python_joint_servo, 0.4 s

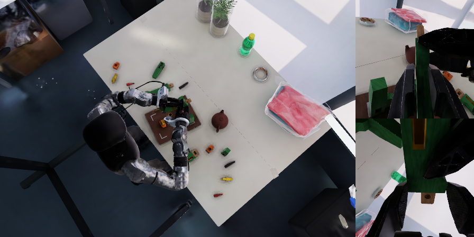R joints -42 -52 41 -20 -55 -3 25, 348 -12 178, 69 68 -26, -20 52 83, 45. L joints -27 32 -18 -28 -68 39 16, 331 7 169, 74 -65 -15, -59 -74 32, 14. Camera 107 -282 1257, 15 21 -97, 79 -61 -1
right.servo_j([-0.739, -0.905, 0.711, -0.354, -0.967, -0.058, 0.441])
right.gripper.move(0.045)
left.servo_j([-0.475, 0.562, -0.314, -0.485, -1.185, 0.687, 0.284])
left.gripper.move(0.014)

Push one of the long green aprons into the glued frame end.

right.servo_j([-0.687, -0.981, 0.671, -0.437, -0.933, -0.057, 0.449])
right.gripper.move(0.059)
left.servo_j([-0.474, 0.562, -0.316, -0.485, -1.183, 0.684, 0.280])
left.gripper.move(0.000)
